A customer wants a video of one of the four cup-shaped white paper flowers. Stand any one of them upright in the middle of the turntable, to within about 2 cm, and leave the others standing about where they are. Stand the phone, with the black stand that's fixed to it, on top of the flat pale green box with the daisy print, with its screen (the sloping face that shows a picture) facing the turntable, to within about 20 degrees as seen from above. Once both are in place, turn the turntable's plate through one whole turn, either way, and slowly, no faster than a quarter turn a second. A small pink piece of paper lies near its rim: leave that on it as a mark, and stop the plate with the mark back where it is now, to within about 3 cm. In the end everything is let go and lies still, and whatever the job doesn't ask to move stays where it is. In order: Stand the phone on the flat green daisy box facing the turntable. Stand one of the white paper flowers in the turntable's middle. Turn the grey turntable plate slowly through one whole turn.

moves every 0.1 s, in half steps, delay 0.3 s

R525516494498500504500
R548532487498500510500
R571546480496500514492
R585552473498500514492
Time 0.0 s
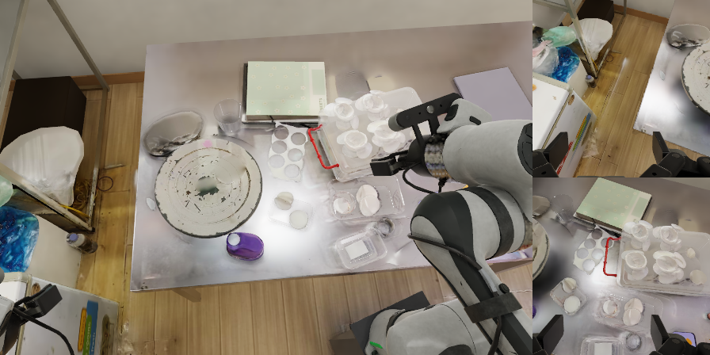C566 R564678340482588544593500537090e604633194 L394673268481587546591499541090e470634137

R587550467500500515493
R568536467502500510500
R566534466502498510495
R568536463502498510495
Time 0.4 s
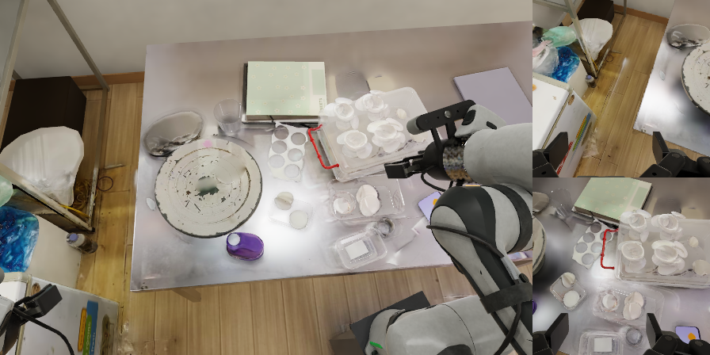C566 R574686339476589540593509536082e604635193 L394673268481587546591499541090e470634137

R575544462501498512495
R561536466502498510500
R562538465501498512495
R562538465499498511495
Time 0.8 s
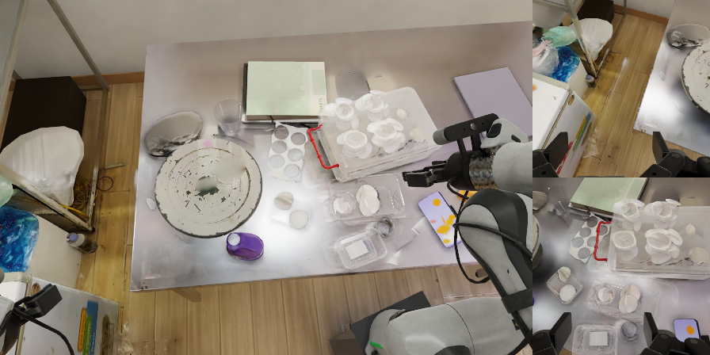C566 R584692336470587539592515536077e603638190 L394673268481587546591499541090e470634137

R571544464499498513495
R558536469500498509500
R560538470500498509495
R564544470498498510495
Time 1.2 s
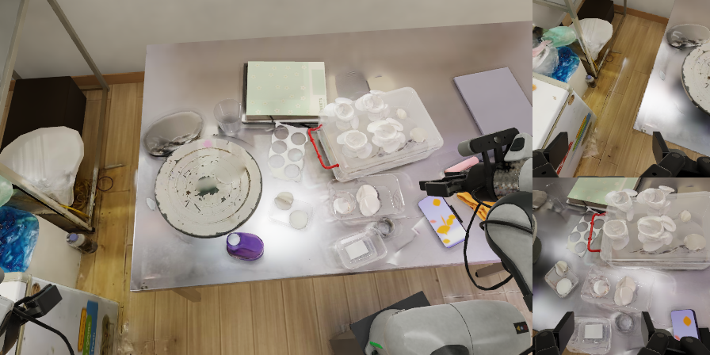C566 R594698333464585538591522536072e602640188 L394673268481587546591499541090e470634137

R574552468495498511495
R565544473494498508500
R572544473494498508495
R578542474492498507495
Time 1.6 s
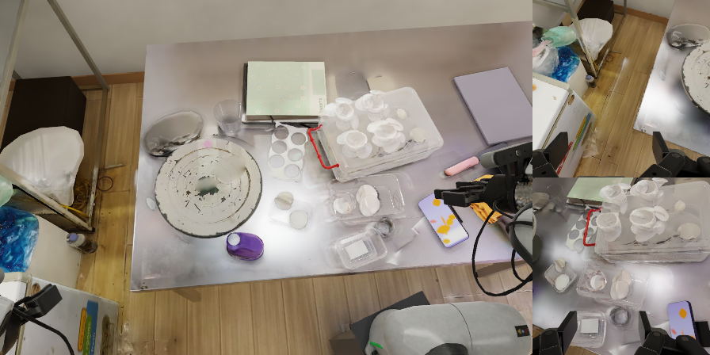C566 R602703330459583539589527536067e601641187 L394673268481587546591499541090e470634137

R586548471491498509500
R573540474492496507500e526478525
R576540473492496507495e533478528
R575540475491496509495
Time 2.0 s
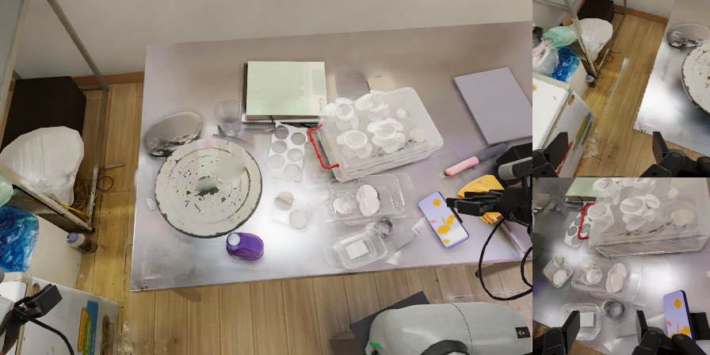C566 R612711327453580538587534535062e603639189 L394673268481587546591499541090e470634137

R580544475492494512500
R567538478494494508500
R572540478492494507495
R574542477491494509495
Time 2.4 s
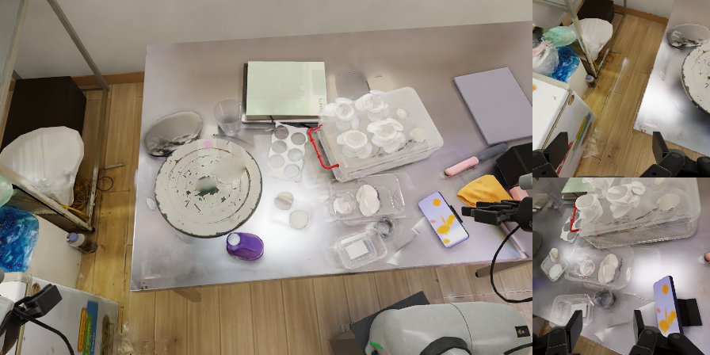C566 R623717324449577537585541533057e607636193 L394673268481587546591499541090e470634137

R580546473491494511500
R567538478491494509500
R566544480493494510494
R562550480492494512494
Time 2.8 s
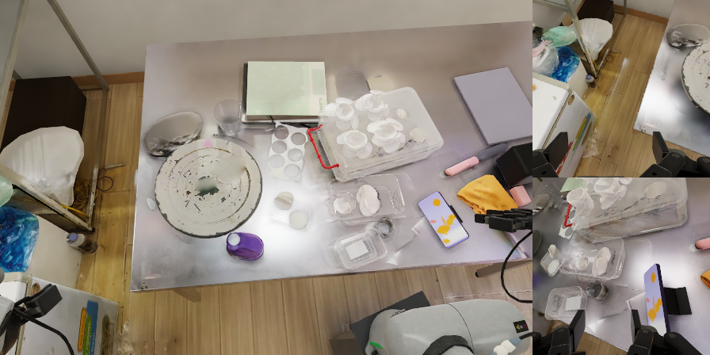C566 R632724321444575536582547533052e614635198 L394673268481587546591499541090e470634137

R565560479491494516495
R555548481492494512500
R541554488494494513500
R527554493495494511500
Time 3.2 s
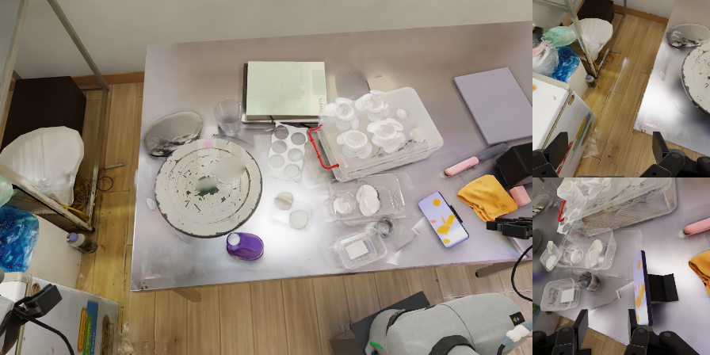C566 R642732318439571534579553531046e622634203 L394673268481587546591499541090e470634137

R519556493495494511500
R514552493496494509500
R513542495497494507500
R510524498500494504500
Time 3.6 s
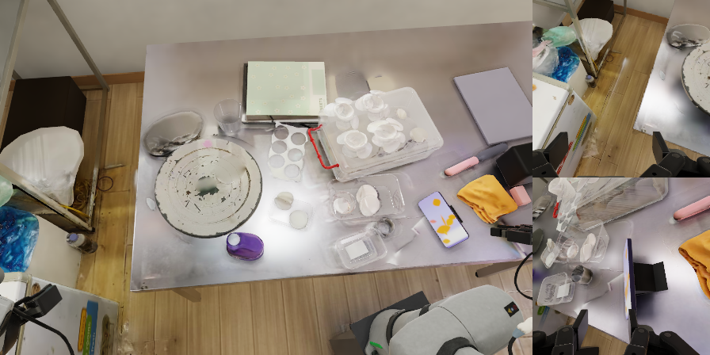C566 R646740317434568532575558530046e630636208 L394673268481587546591499541090e470634137

R504518500500496504495
R501514503503496503495
R498516504503496503495
R498516505503496503500
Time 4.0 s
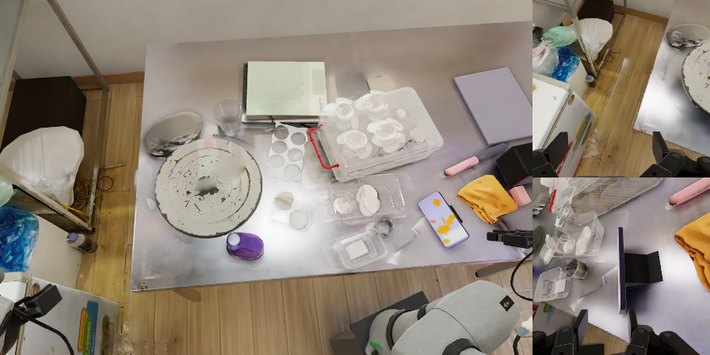C566 R647747316431567529573562529046e635638211 L394673268481587546591499541090e470634137

R498518508505496504500
R499518511505496504500
R500516513505498504500
R502510514505498504500
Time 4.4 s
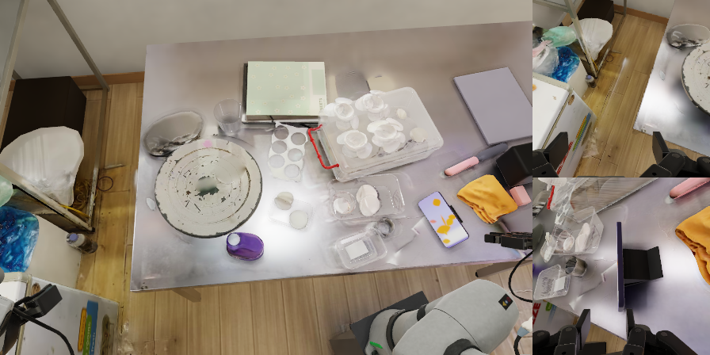C566 R647749315430566528572564528041e637639213 L394673268481587546591499541090e470634137

R502504514505498502500
R505502513506498501500
R505500513506500501500
R505500513508500502500
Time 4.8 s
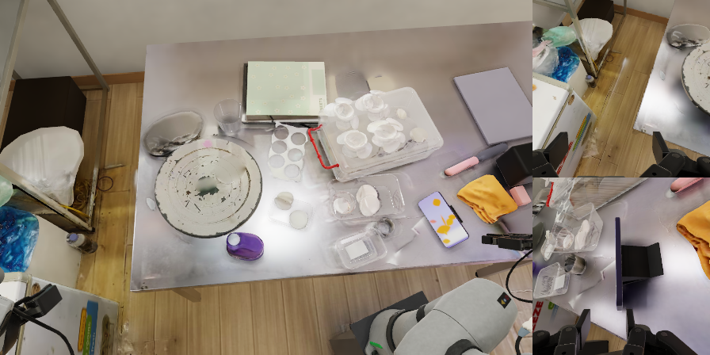C566 R646751315429565527571565528041e638640213 L394673268481587546591499541090e470634137

R502498514507500503500
R501498512505500502500
R498498508
hold
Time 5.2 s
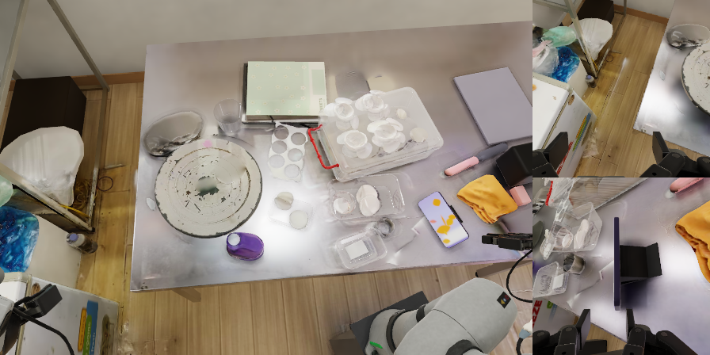C566 R647752316429565527571564530041e639641213 L394673268481587546591499541090e470634137

R497498497
R498498495
R499498493
R499498493
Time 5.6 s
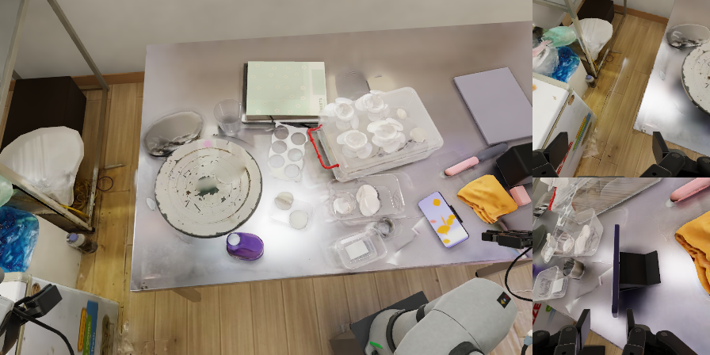C566 R647752318429564530570564532041e640645211 L394673268481587546591499541090e470634137

R499498493
R499498493
R501498494
R501498494
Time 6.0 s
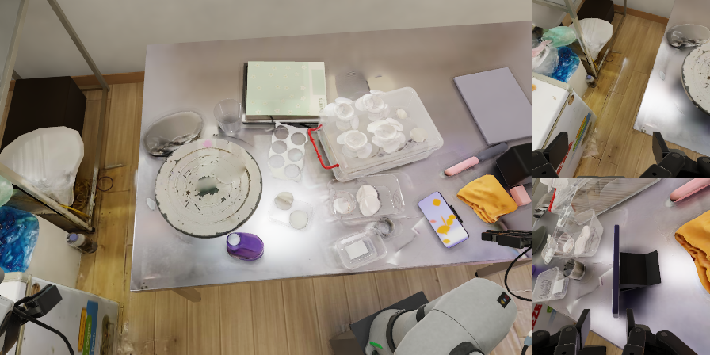C566 R647752318429564529570564531041e640645211 L394673268481587546591499541090e470634137

R502498495
R502500496
R502498496
hold
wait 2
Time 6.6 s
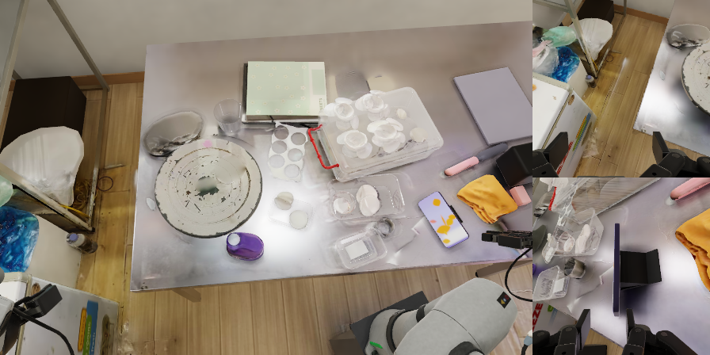C566 R647752317429564529570565531041e640644211 L394673268481587546591499541090e470634137

hold
hold
R496500500
R483514508
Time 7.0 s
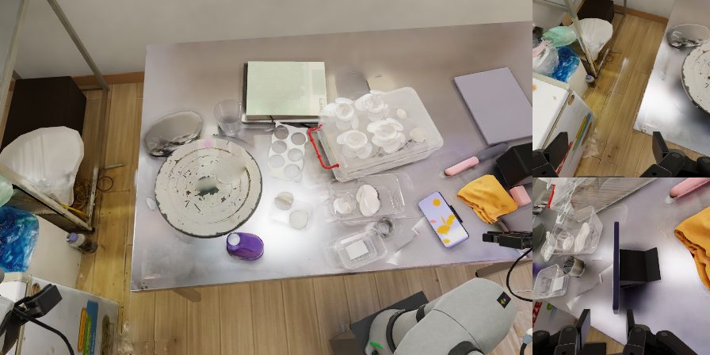C566 R647751317429565528570564530041e640643212 L394673268481587546591499541090e470634137

R471528515
R459542523
R454552529
R465548528
R467544529
R474540528
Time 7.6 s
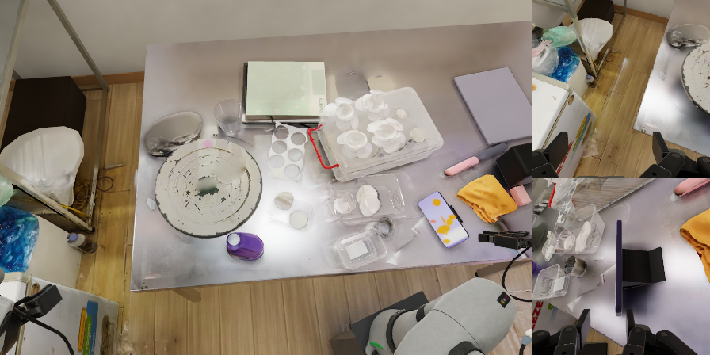C566 R643754317428564527570565531041e640644212 L394673268481587546591499541090e470634137

R474538528
R477536527
R479532526
R481530527504504502500
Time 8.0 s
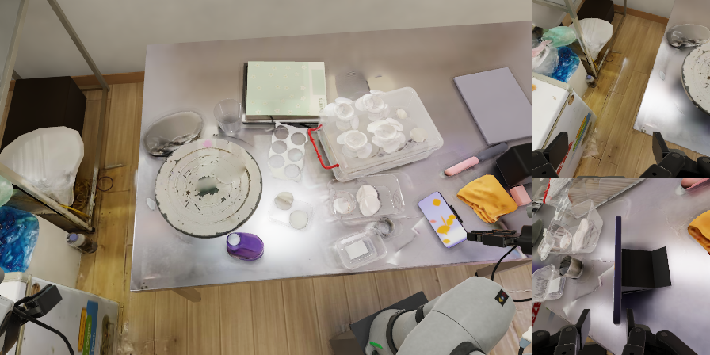C566 R639758319429565526570565531041e642644214 L394673268481587546591499541090e470634137

R481528527504504502500
R481530527504506502500
R481530527504506502500
R484526526505504502500
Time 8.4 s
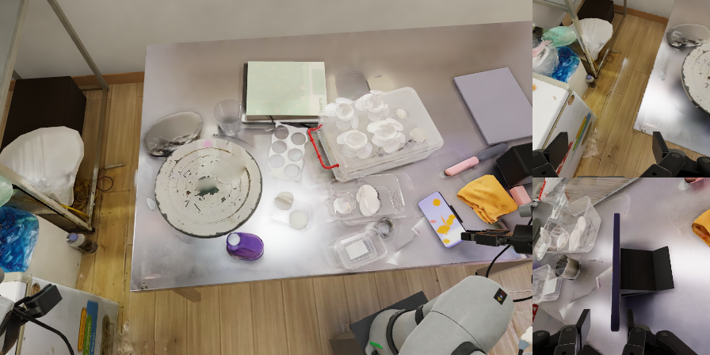C566 R637761320429565526570565531041e643645215 L394673268481587546591499541090e470634137

R487522523505504502500
R490518522505504502500
R493516521504504502500
R495516520504504500500
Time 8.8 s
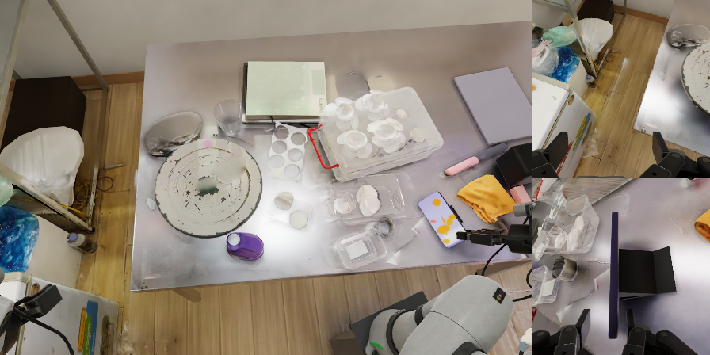C566 R635762321428565526570565531041e644646216 L394673268481587546591499541090e470634137

R495516520504504500500
R493512516
R492508512503504503460
R497504507501502503460
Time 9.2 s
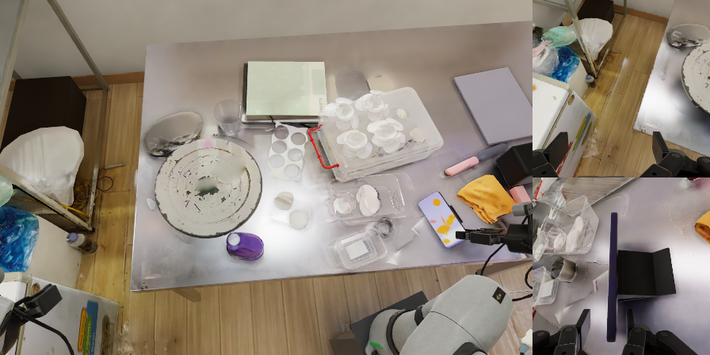C566 R635763322429565527570564531041e645647216 L394673268481587546591499541090e470634137

R501500503500502500462
R505498498500500500478
R506498496499500497491
R506498496499500497491
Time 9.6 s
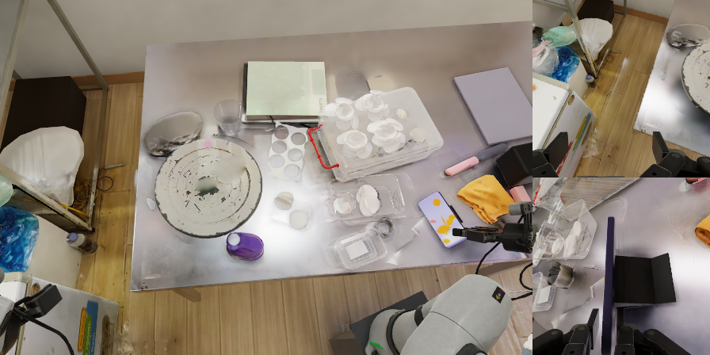C566 R634765324428563529570565531011e646650215 L394673268481587546591499541090e470634137

R506498496499500497491
R506498496
R506498496
R506498496
R506498496
R504498495
R504498495
R502498496
R500498496
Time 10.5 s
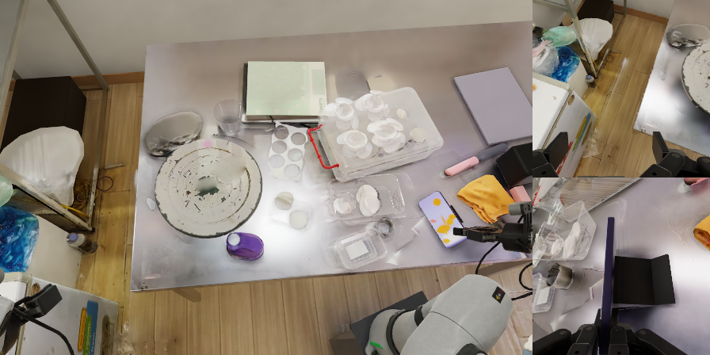C566 R634765324429564529570564530010e646650215 L394673268481587546591499541090e470634137

R497498497
R495498498
R494498499
R494498499
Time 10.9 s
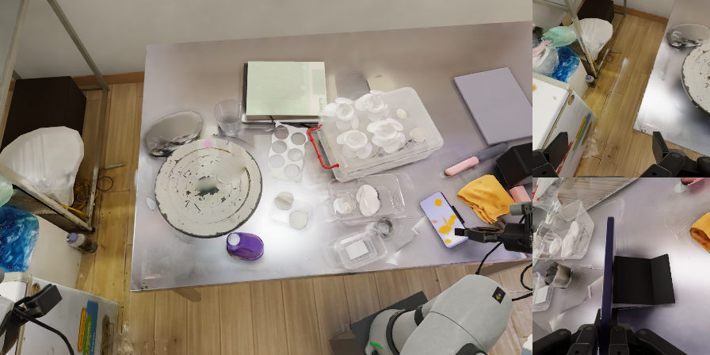C566 R635765324429565529571564530010e646649215 L394673268481587546591499541090e470634137

R494498499
R494498499
R494498499
R494498499
R494498499
R494498499
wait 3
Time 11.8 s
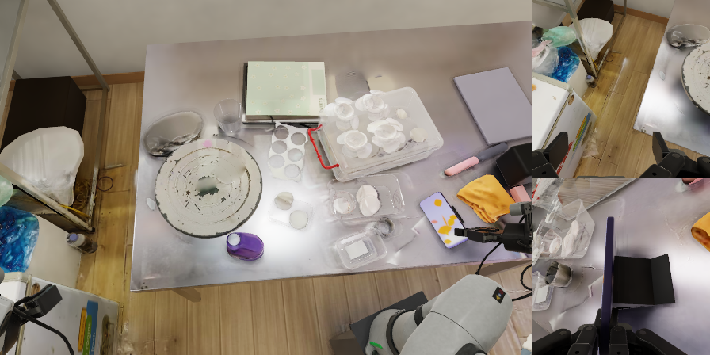C566 R634765324429565529571564530010e646649215 L394673268481587546591499541090e470634137

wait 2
R497470507
R490442513499498502491
R481398522
R474366528499498502491
